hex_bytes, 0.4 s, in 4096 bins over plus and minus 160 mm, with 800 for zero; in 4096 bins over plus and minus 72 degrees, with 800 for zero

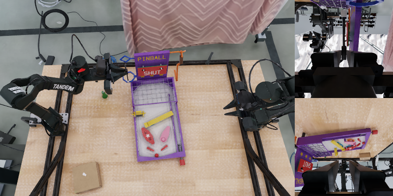R 300 778 312, -72 70 -1, 1 -1 -100, 21. L -113 793 508, 100 1 10, -10 1 100, 11. Camera 997, -2 90 43, 100 2 0

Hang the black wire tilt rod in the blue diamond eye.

800800800800800800BF280E80E8017FC7FD800FEC
